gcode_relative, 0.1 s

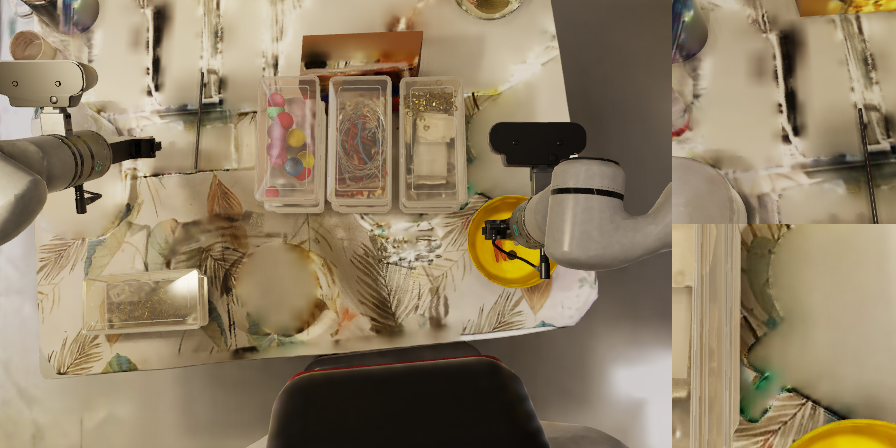R 249 -190 32, 7 -1 -100, -12 -99 0, 14. L 419 295 103, 37 -6 -93, -15 -99 0, 19. Camera 147 -17 866, 17 7 -98, -10 -99 -9

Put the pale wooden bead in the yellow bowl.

T1 G91 G1 X0.4 Y-0.4 Z0.5 A0.0 B-0.1 C-0.1 S29.0
T2 G91 G1 X0.0 Y0.0 Z0.0 A0.0 B0.0 C0.0 S19.6
